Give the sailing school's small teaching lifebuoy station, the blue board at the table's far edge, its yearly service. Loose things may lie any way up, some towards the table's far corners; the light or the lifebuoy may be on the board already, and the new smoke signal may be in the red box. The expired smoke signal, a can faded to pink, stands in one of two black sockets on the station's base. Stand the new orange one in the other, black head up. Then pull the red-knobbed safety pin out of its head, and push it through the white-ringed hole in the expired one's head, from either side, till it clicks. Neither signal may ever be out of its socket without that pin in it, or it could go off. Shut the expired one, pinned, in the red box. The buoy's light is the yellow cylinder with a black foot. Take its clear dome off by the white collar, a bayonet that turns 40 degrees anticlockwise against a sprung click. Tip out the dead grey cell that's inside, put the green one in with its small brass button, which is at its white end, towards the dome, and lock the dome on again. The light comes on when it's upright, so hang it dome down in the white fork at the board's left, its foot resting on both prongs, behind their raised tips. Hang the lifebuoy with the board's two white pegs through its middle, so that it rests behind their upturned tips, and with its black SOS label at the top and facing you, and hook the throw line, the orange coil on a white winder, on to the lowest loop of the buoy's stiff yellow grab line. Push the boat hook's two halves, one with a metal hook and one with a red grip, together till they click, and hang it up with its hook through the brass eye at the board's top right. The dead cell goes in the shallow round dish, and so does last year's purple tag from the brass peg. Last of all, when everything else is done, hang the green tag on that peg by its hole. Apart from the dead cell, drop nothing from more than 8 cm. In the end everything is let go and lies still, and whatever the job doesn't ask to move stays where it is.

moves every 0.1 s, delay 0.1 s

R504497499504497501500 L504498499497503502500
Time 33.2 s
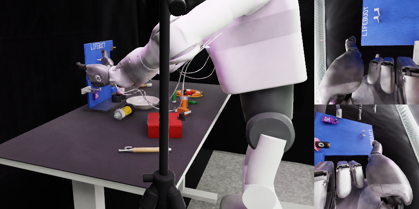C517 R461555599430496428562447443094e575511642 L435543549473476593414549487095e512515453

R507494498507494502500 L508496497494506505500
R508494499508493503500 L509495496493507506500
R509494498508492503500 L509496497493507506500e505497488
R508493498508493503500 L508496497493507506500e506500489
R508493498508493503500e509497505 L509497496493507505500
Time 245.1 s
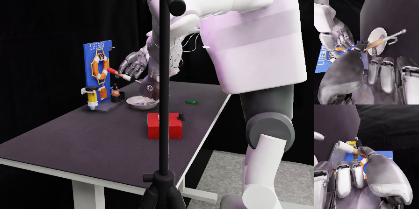C517 R457559560449535421526419447009e553503629 L491573552508528596480594474011e509497446

L492497502
Re498495500 L498499501
Re498495500
hold
hold
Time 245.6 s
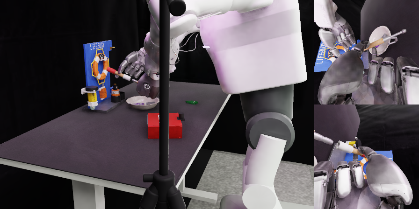C517 R457559560449535421527419447009e553502629 L489572552508528596481595474011e509497446

hold
hold
hold
hold
hold
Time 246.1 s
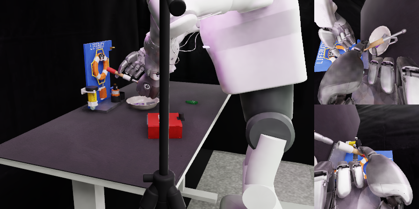C517 R457559560449535421526419447009e553502629 L489572552508528596481595474011e509497447

L496502501501499503491
L493505503503497506491
L496504502502498504491
hold
hold
hold
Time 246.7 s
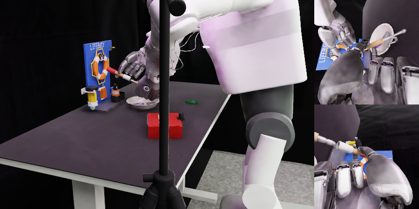C517 R457559560449535421526419447009e553502629 L487573553505526596477594476011e509499447

L498499500
L497498501
L497498501
L497498501500501501491
L498499500
L498499500
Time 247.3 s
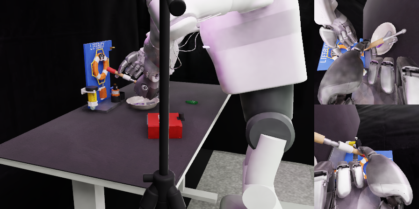C517 R457559560449535421527419447009e553502629 L486572554505526596476594476011e509498447

L497499501
L496499501
L496499500
L497499500
L498499500
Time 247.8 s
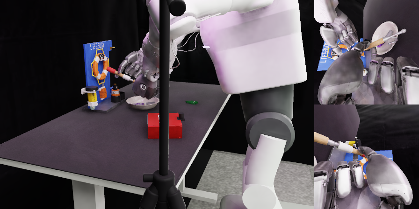C517 R457559560449535422526419447009e553502629 L484572554505526596476594476011e508498448

L497499500
L496499500
L496498500
L498499500
L497499501
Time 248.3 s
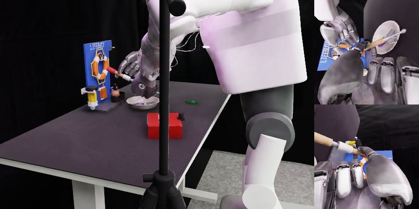C517 R457559560449535421527419447009e553502629 L483571554505526596476594476011e508497448

L496498501e497495503
L496498500
L496498500
L498499500
L497499501
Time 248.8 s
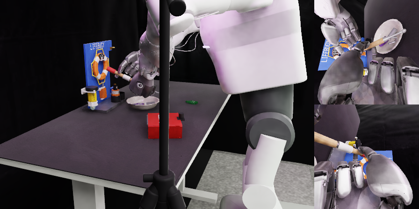C517 R457559560449535421527419447009e553502629 L481570554505526596476594476011e507496449

L496499501
L497499500
L496498500
L497498500
L498499500
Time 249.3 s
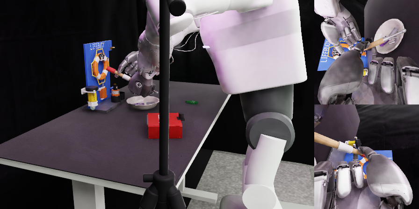C517 R457558560448534422527420447009e553502629 L480570555506526596476594476011e507496449

L497499500
L497499500
L498499500
L500500500
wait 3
L499500500500500500520
L499500500500500500520
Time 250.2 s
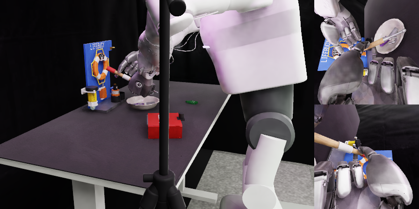C517 R457558560448534422527419447009e553502629 L480570555506526596476594476012e507496449

L499499500500500500514
hold
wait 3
L501500500
hold
L499497486
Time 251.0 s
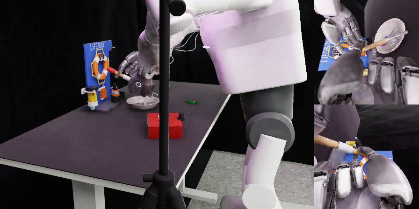C517 R457559560449535421526419447009e553502629 L480570555505526596476594476026e508494448

L498493472
L483481478502497496500
L471471489504495492500
R501500505494502498494e503499504 L462463500505494493500
R502500510488505496494e509504508 L456458507505493494500
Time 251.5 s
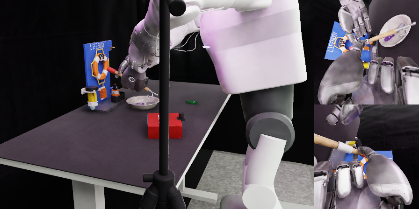C517 R458559560448532421525417450009e554503630 L469558547501521598486597479026e509489444

R503500517482509494494 L461456519505494493500
R505501520477511492494 L467456528506495491500
R507502522475512492494 L484466542508498490500e483487532
R507502523474513492494 L499476553508501490500e482490540
R508502523474513491494 L507485550507503491500
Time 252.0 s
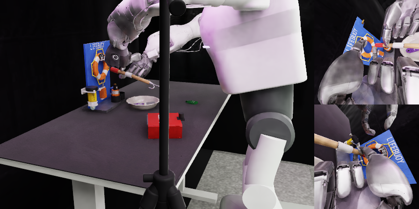C517 R460559571434506425505401488009e564510636 L455538565497509600505600491026e503484454

R508501523473513491494 L511491544506502492500
R508502523473514492494 L509496532504501494500
R509503522474514492494 L506498523503501497500
R508502521474514492494 L502500511e497492511
R507502522474514493494 L501500503e498488506
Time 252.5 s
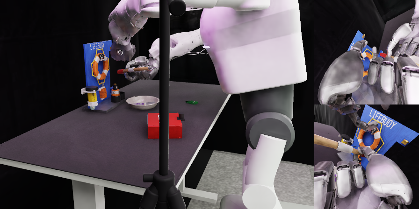C517 R464560583416485448493408539009e577518639 L459535580500501600514599499026e499485466

R507503521474515493494
R506503521474515492494
R504504520475515493494
R502505520476517493494
R500507519476517492494 Le499492503
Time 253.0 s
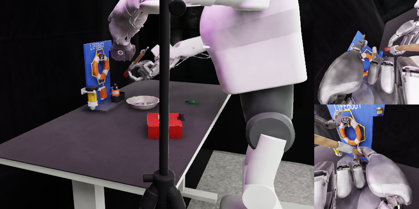C517 R467561594403481485500439579009e586525638 L459535580500501600513599499026e499482468

R498508518475517493494 Le499490504
R496509519476518493494
R495510518477518492494
R494511517477517492494
R493511516478517492494
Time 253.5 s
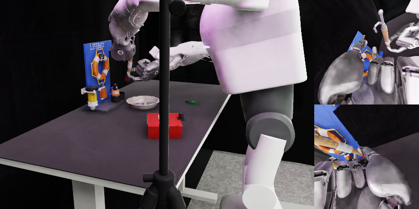C517 R464566604403498525524479595009e589532633 L459535580500502600513599499026e499480468

R494509513481515493494
R495507511484512494494 Le500491504
R496505509489509495494 Le500490504
R497504506492507497494
R499502503495504499494
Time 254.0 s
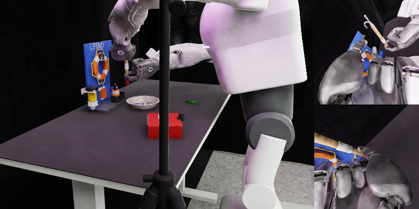C517 R462570610411517543544500590009e588536628 L459535581500501600513599499026e499478469

hold
hold
hold
hold
hold
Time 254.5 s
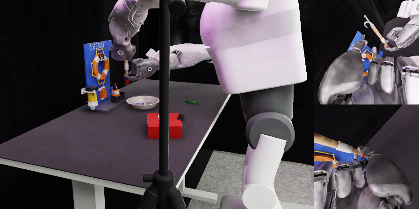C517 R462570610412518544545502590009e587537627 L459535580500501600513599499026e499478469

hold
R492502499500503500494
R485504499500506500494
R481504497500507501494
R480504497499507501494
R484503497499505501494
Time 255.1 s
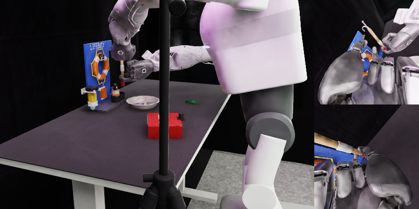C517 R454572609417518552554503584009e582538622 L459535580500501600513599499026e499478469

R488502497500504501494
R493501498
R498500499
hold
hold
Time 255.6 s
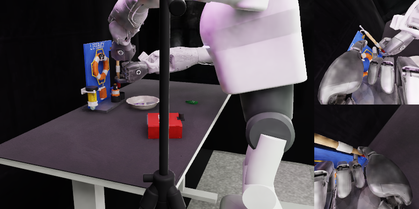C517 R451573609419517555557503582009e578539618 L459535580500501600513599499026e499478469

hold
R500501500500502500494
R500503500500503500494
R501503499
R501503500
R500503500
R500504500
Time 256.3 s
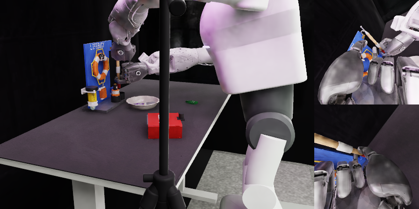C517 R451574609420517557559503581009e577540618 L459535580500501600513599499026e499478469

R500502500
R500502500
R500504499
R500504499
R500502500
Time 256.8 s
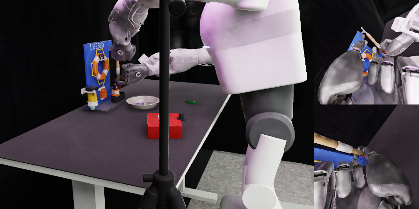C517 R451576609420517557559503581009e577540617 L459535580500501600513599499026e499478469

R500502500
R500504500
R500504500
R500502499
R500503499
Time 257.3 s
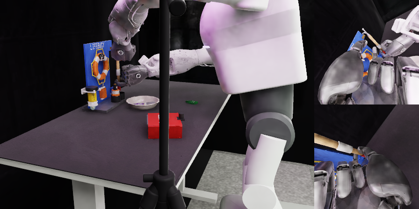C517 R451577609420517557559503581009e577540617 L459535580500501600513599499026e499478469

R500504500
R500504500
R500502500
hold
hold
